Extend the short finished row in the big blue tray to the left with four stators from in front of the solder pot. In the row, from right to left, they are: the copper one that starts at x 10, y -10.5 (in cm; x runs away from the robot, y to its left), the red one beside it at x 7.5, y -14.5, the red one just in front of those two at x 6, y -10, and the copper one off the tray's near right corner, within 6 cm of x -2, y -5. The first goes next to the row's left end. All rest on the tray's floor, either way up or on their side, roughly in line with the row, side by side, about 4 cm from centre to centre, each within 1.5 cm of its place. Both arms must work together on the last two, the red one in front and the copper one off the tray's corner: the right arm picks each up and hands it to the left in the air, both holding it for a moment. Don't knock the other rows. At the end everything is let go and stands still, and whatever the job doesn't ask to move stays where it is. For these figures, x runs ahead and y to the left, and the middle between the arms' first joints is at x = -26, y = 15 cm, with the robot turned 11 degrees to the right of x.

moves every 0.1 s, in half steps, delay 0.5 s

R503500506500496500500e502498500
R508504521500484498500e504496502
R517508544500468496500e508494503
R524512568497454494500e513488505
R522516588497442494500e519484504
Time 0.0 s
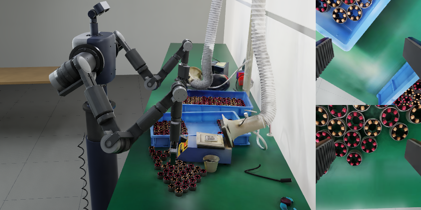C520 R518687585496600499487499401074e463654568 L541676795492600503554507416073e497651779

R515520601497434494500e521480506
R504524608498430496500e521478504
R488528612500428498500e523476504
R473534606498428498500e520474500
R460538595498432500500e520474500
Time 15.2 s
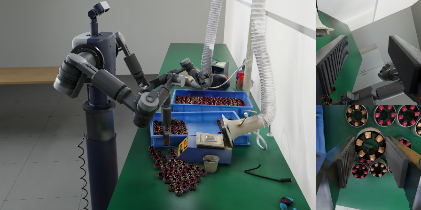C520 R511694649500600500516500401033e485628575 L567627696513492401463407503046e485665801

R503496510504504502500e500502502
R510486535513514507500e501508510
R521472566525524511500e502516522
R535452595536536516500e501522532
R545434614547546525500e503528542
R558412626556552532500e501530548
R572390623563556539500e500532552
R582372610569556545500e498534555
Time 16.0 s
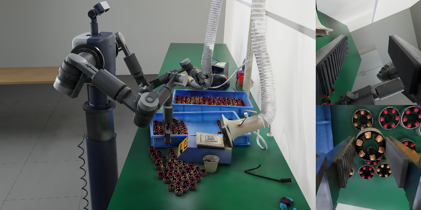C520 R513691653498600507509507401033e485629577 L567627696513492401463407503046e485665802

R594362586572558550500e496534555
R605360559572554554500e496530553
R610366528570548555500e496526551
R609380500566544553500e493524547
R598402479560538548500e492522539
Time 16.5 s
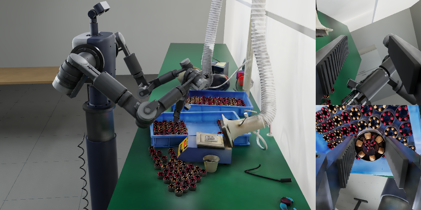C520 R528669683486581556458547422033e486635588 L567627696513492401463407503046e485665802

R583428469551528541500e493518531
R563452467540520532500e495512525
R538474478524512519500e496508515
R515492492509504507500e499504506
R502500500
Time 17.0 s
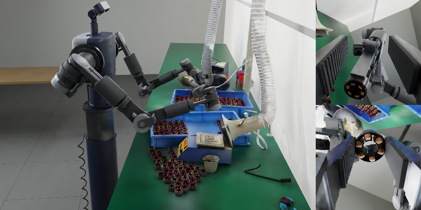C520 R556634692496526597411543485033e485642600 L567627696513492401463407503046e485665802

hold
hold
hold
hold
L499498492
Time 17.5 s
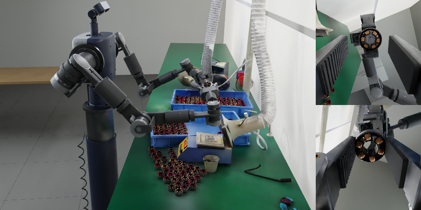C520 R567626686506502600404526505033e484644604 L567627696513492401463407503046e485665801

L498498484
L496498480
L495496476
L495496476
L497498476
L497498476e506496503
L497498476e509494507
L498504486
L499502490
